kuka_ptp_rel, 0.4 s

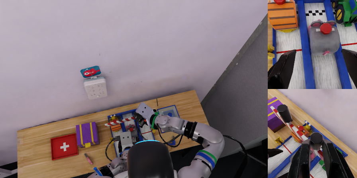R joints -64 -54 70 -12 75 25 -7, 314 17 195, 44 69 -57, 84 -54 0, 16. L joints -13 24 -56 -13 -60 9 61, 238 55 73, 72 -2 -69, 8 -99 12, 67. Camera -32 31 1159, 44 -1 -90, -5 -100 -1

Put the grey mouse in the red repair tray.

R: PTP_REL {A1 0.08, A2 0.02, A3 -0.02, A4 -0.09, A5 0.11, A6 0.02, A7 -0.38}
R: GRIP(0.0)
L: PTP_REL {A1 1.24, A2 -5.16, A3 -0.96, A4 3.55, A5 2.34, A6 -2.52, A7 3.45}
L: GRIP(67.6)
